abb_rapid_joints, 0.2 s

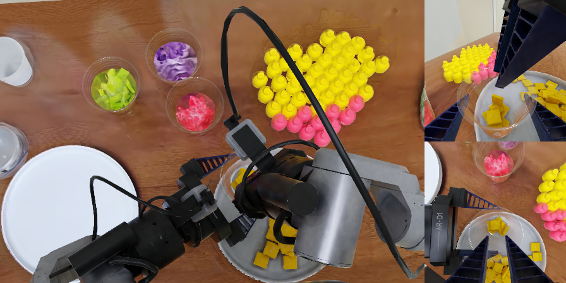R joints -35 -40 46 -135 -37 94 -50, 283 -71 116, 30 26 -92, 57 -82 -5, 29. L joints -18 40 -67 -98 56 -13 121, 284 -65 71, 48 -86 -20, -87 -48 0, 88. Camera 174 5 1003, 19 -1 -98, -8 -100 0
T_ROB_R: MoveAbsJ [-34.7,-40.5,45.7,-135.0,-37.4,94.2,-49.8], vmax, fine, tool0;
T_ROB_R: g_MoveTo 28.7;
T_ROB_L: MoveAbsJ [-17.7,39.7,-67.3,-98.1,55.7,-13.2,120.6], vmax, fine, tool0;
T_ROB_L: g_MoveTo 87.7;

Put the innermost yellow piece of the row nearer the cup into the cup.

T_ROB_R: MoveAbsJ [-32.7,-46.8,43.6,-140.8,-40.6,93.5,-48.3], vmax, fine, tool0;
T_ROB_R: g_MoveTo 28.5;
T_ROB_L: g_MoveTo 81.4;
